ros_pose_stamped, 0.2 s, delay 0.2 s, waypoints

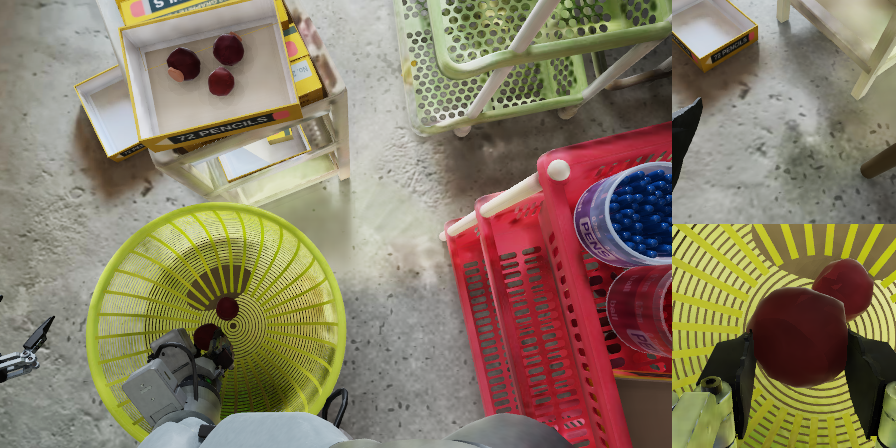R 363 25 371, 37 17 -91, 52 -85 6, 37. L 409 307 407, 76 -27 -59, -30 -95 5, 92. Camera 441 -205 1160, 14 3 -99, 1 -100 -3
right_pose: {position: {x: 0.3628, y: 0.0251, z: 0.3714}, orientation: {x: -0.939, y: -0.273, z: -0.208, w: 0.031}}
right_gripper: {position: 0.0370}
left_pose: {position: {x: 0.4092, y: 0.3071, z: 0.4067}, orientation: {x: 0.882, y: -0.122, z: 0.445, w: 0.090}}
left_gripper: {position: 0.0922}

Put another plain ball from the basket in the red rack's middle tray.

right_pose: {position: {x: 0.3470, y: -0.0803, z: 0.4365}, orientation: {x: -0.839, y: -0.503, z: -0.161, w: -0.135}}
right_gripper: {position: 0.0344}
